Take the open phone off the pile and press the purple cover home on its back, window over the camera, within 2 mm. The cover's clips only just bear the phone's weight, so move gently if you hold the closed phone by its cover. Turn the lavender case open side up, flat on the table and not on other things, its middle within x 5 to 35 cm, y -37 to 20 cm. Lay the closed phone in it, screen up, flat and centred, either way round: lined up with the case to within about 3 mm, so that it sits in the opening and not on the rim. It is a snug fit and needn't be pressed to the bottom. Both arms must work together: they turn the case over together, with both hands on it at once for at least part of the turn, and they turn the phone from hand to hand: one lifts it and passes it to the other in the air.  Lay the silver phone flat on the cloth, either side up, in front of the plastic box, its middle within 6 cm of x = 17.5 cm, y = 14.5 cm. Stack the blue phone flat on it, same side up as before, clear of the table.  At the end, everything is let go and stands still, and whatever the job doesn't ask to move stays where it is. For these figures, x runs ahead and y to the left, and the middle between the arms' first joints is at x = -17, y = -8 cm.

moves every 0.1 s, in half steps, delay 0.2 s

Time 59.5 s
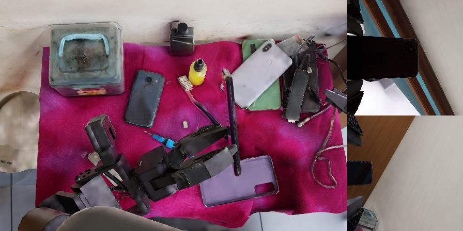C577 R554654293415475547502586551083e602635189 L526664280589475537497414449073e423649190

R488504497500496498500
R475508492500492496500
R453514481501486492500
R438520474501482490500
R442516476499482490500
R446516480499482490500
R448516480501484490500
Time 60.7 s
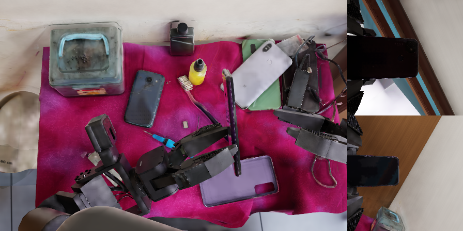C577 R534661285405486528502586551083e602636193 L526664280589475537497414449073e423649190

R483506493
R485506493500496496500
R485506493500496496500
R486506495500494496500
R490504497
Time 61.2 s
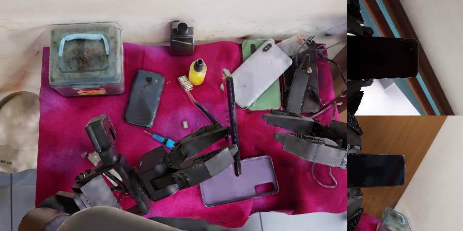C577 R529662283403489523502586551083e602636194 L526664280589475537497414449073e423649190

R494502496
R496504496
R498504498
hold
hold
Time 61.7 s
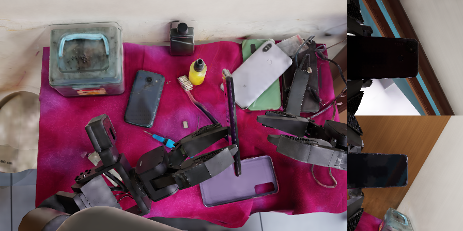C577 R528663282403490521502586551083e602637195 L526664280589475537497414449073e423649190

hold
R490500503
R482496505
R470492506
R468490506
R470490506
R480492503
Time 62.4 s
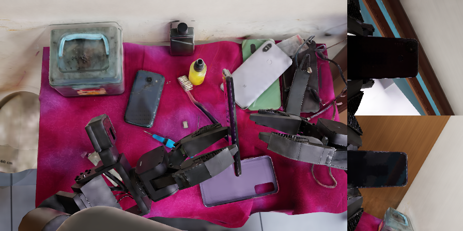C577 R524663283403490522503586551083e601638196 L526664280589475537497414449073e423649190

R482494503
R484496503
R482494503
R484494503
R486494501
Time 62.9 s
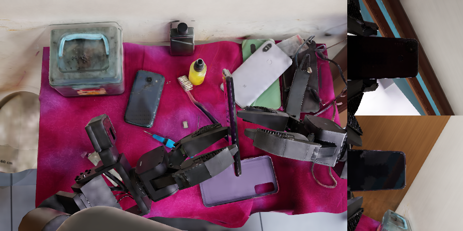C577 R519662285403490522503586551083e598639197 L526664280589475537497414449073e423649190

R490496501500498500477
R490498501500498500477
R494498502500500500480
R496498500500500500487
R496498500500500500487
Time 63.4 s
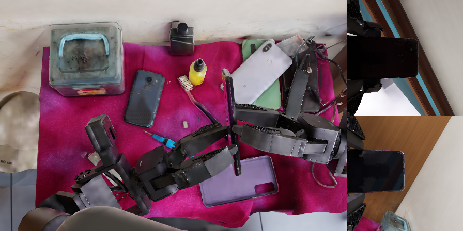C577 R517661285403490521502586551074e598640197 L526664280589475537497414449073e423649190

R498500500500500500487
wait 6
L502502498500502500514
L502502498500502500509
L500500498500500500507
hold
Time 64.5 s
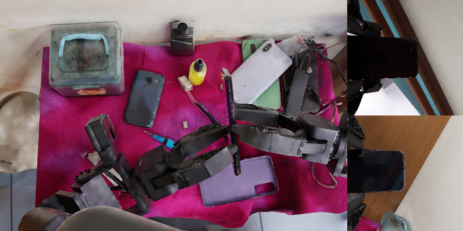C577 R516661285403491521503586551074e597640197 L527663280590475537496414449077e423649191

L498502502
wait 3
L496502500
L496502500
L488504495
L479508491e466492506
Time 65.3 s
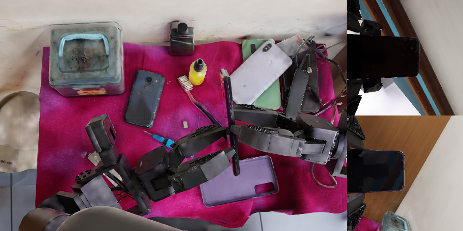C577 R516661285403491521503586551074e597640197 L526663280589475537497414449082e422649191

L473508492506500500500e463492511
L477508492510502501500
L481508493510500501500
L482506495508500501500
L482506497510500501500
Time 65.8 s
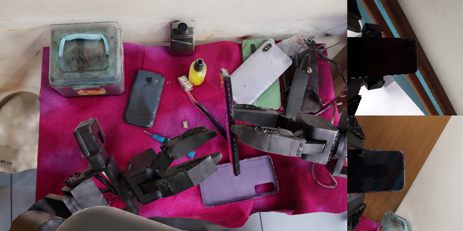C577 R516661285403491521503586551074e597640197 L522664278589473536497416445082e418648191

L482506499512498503500
L486506501512498503500
L486504501512500501500
L486506501510500501500e489500511
L488504503508498501500e487498511
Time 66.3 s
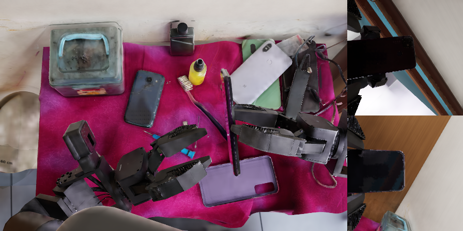C577 R516661285403491521503586551074e597640197 L517665278589470534498423436082e417648192

L494504498506500502500
L494502496506500502500
L492502499508500501500
L492504499510500501500
L490504501510500501500
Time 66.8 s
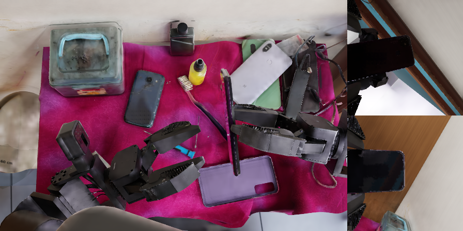C577 R516661285403491521503586551074e597640197 L515666278589468533500428431082e415648194

L490502503508500499500
L490502503508498499500
L492502503508498501500
L492502503508500501500
L490500503508500501500
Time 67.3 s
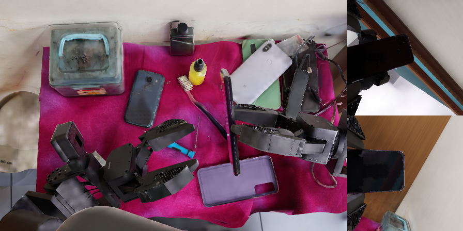C577 R516661285403490521503586551074e597640197 L513667278589467531500433426082e416648194

L492500503
hold
hold
hold
hold
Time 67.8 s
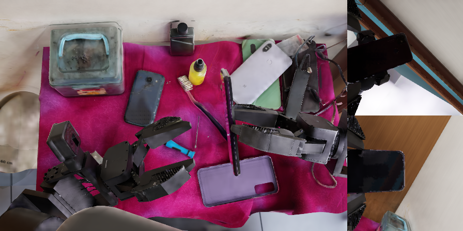C577 R516661285403490521503586551074e598640198 L512667279589466530501436423082e416648195

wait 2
R502504498502498498490
R504510496506496494490
R507526491511490485490
R511536487514484479490
R515542489516482475490
R517546487518480473490
R517548485518480473490
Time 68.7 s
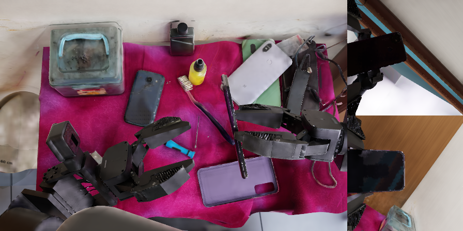C577 R519667283401503511509579560074e602637201 L512667279589466529501436423082e416648195

R519548485518480473490
R519548485518480473490
R519548485518480473490
R517546485520478472490
R515546485520478472490
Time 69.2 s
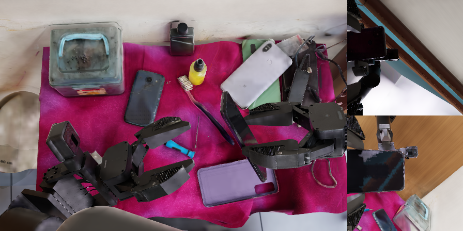C577 R524678280403524497515566574074e607633206 L512667279589466529501436423082e416648195

R515546485518480473490
R517546483518480475490
R519546483520478472490
R519548483520478472490
R517546485518480473490
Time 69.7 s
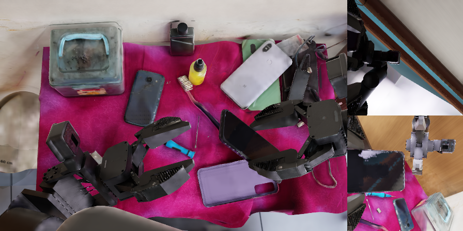C577 R530691277415551486514546588074e610629210 L512667279589466529501436423082e416648195

R517548485518480473490
R517546485520478472490
R517546483520478472490
R517546483520480472490
R517546483518480475490
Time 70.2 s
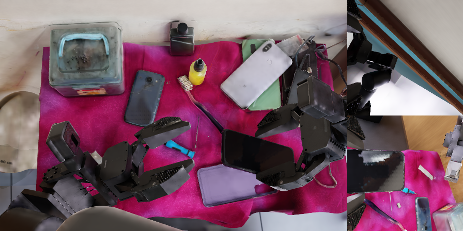C577 R536703274434573484506527596074e612626212 L512667279589466529501436423082e416648195

R519546483518480475490
R519546485518480473490
R509528487511488483490e496506496
R505524490509490487490e496508494
R509528491511488485490
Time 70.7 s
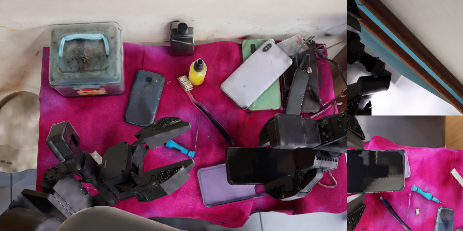C577 R540712271453587487495512599074e613625213 L512667279589466529501436423082e416648195

R507528487511488485490
R503518492507492489490
R504516494505494492490
R506516498507494491490
R504516496505494492490
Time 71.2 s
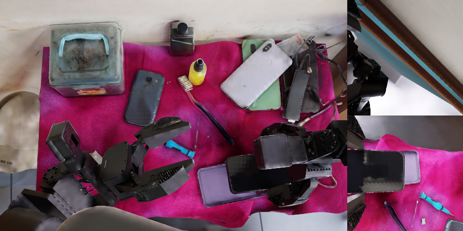C577 R543717270465593491487505599074e612626212 L512667279589466529501436423082e416648195

R504516496505494492490
R504514496506496494490
R502512494504496494490
R504510496504496494490
R500508496
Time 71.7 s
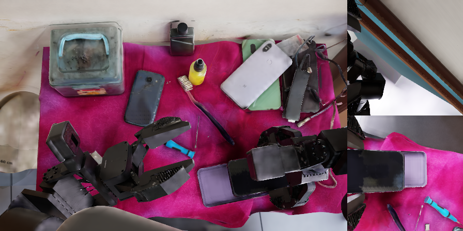C577 R544721269471596494482501598074e612626212 L512667279589466529501436423082e416648195

R500504500
hold
hold
R490504501
R482508497
R461514491
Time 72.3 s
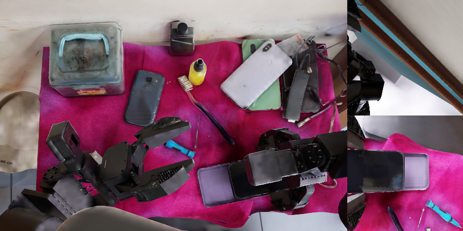C577 R544721269473596494481500598074e611628212 L512667279589466529501436423082e416648195

R447520488
R443524486
R453526487
R473524494
R488520495
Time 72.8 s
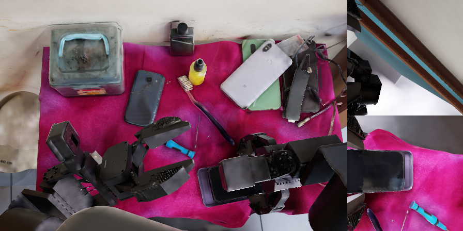C577 R534725267472596495481500598074e606633213 L512667279589466529501436423082e416648195

R498514500
R494510498
R492508499
R492506499
R494506500
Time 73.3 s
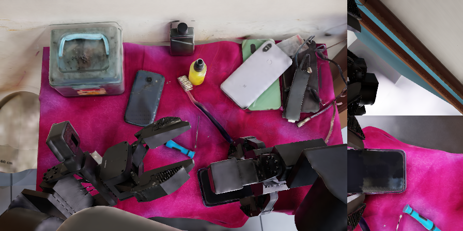C577 R530729266472596494481501598074e602636214 L512667279589466529501436423082e416648195

R494504500
R498504500502500498514
R498502500502500498510
R498500498500500500508
R498500500500500500505
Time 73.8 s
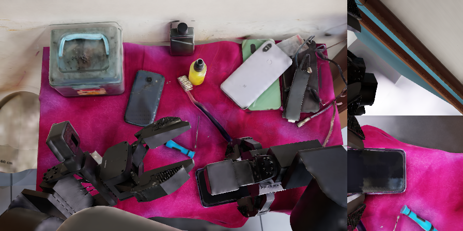C577 R529729266473596495481500598078e602636214 L512667279589466529501436423082e416648195

R500494500500500500496
R502488500500500500495
R514480501500500502477
R527476506500500504479
R541480509498500506474
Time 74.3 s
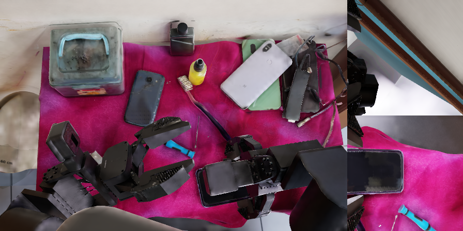C577 R529727266472596494481500598076e603635214 L512667279589466529501436423082e416648195

R549486510499502508483
R549500510500502506491
R543510507500502504500
R524518502
R516522503
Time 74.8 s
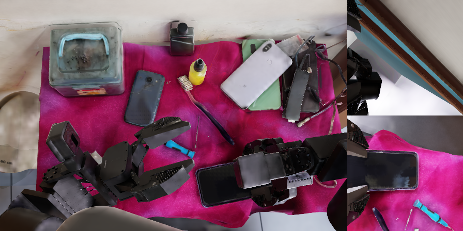C577 R539724267466594494481499598050e609629212 L512667279589466529501436423082e416648195

R506516500
R504514498
R504506496498500500507
R504498496498502500507
R494478494498502500530
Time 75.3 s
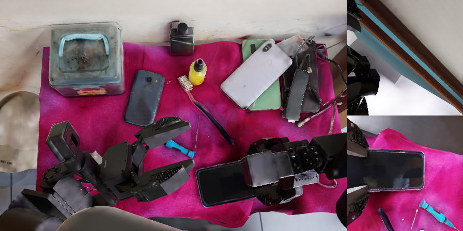C577 R540726268466594494480499598052e610629212 L512667279589466529501436423082e416648195

R481456493500500500527
R471450494500500502521
R472454496500500502510
R482472499
R492488501
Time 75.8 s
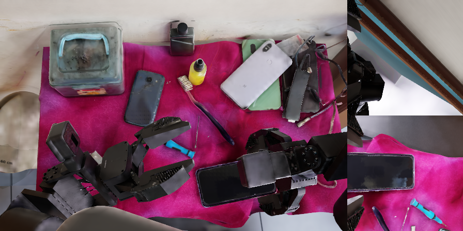C577 R536717266465593493481501598083e611628212 L512667279589466529501436423082e416648195

hold
hold
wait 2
R501500512502496498500
R502500522504494494500
R506500548505486488500
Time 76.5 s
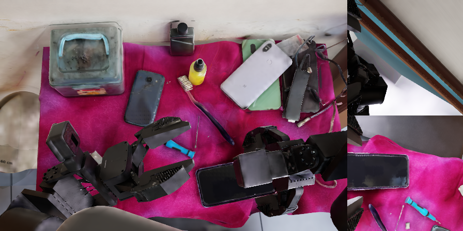C577 R535716267465593493481500598083e610628213 L512667279589466529501436423082e416648195

R509500564507480483500
R506498554507486489500
R506500550507488487500
R510502559507482483500
R505498564509482485500
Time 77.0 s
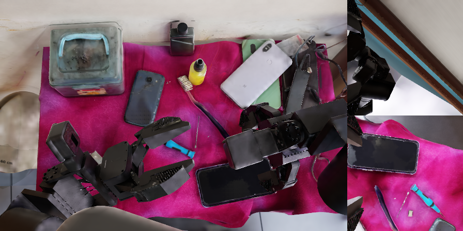C577 R537715279477597495468498595083e606630223 L512667279589466529501436423082e416648195

R511500565509482483500
R509500568509480481500
R509498566509482483500
R511500565507482483500
R513502567507480481500
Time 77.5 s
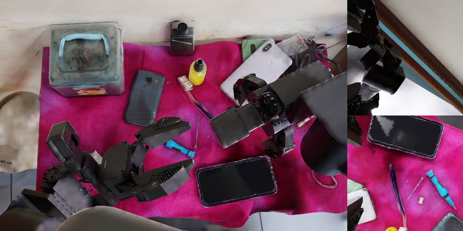C577 R538714296491600500452496588083e600630235 L512667279589466529501436423082e416648195

R511500565509482483500
R510500555507484485500
R509500547505486488500
R509500543505488490500
R509500535505490490500
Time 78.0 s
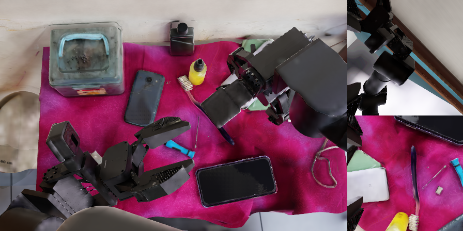C577 R540714310503600505440498580083e594628244 L512667279589466529501436423082e416648195

R504502526503492492500
R501500520502494494500
R505500516502496496500
R505500516502496496500e490504503
R503502516502496496500
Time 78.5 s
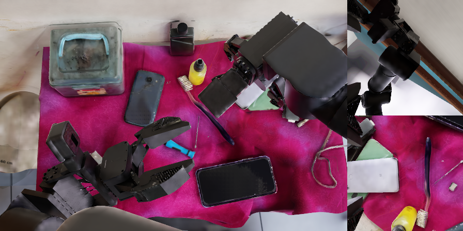C577 R541714317510599509434499575083e590627249 L512667279589466529501436423082e416648195

R501502514502496498500
R503502512502496496500
R501500510
R498502504
hold
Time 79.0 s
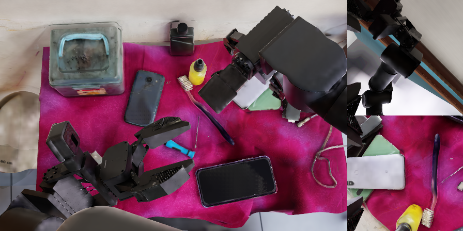C577 R542714321512599511432500573083e589627250 L512667279589466529501436423082e416648195

hold
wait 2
R502510500
R502520502
R504542504498498502500
R506560504496498504500
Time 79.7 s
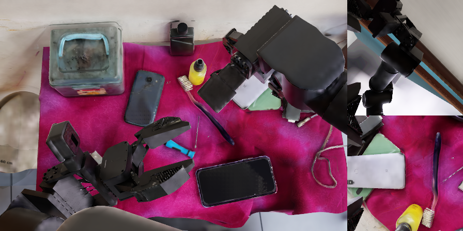C577 R542716321512599512432500573083e587628251 L512667279589466529501436423081e416648195

R512566501
R512562501
R508546499
R508532497
R504516500498500500480
